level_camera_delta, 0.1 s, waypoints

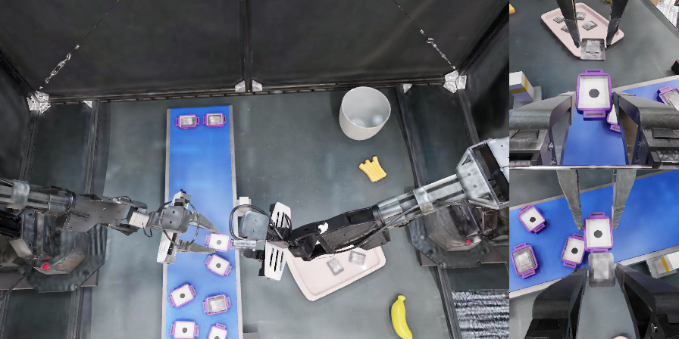R -22 893 199, -71 70 12, 18 2 98, 28. L -95 913 211, 84 52 -16, -18 -1 -98, 37. Camera 1019, 0 92 39, 100 0 0

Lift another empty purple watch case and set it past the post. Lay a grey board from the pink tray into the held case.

R500497500500500501494 L499500500500500500489
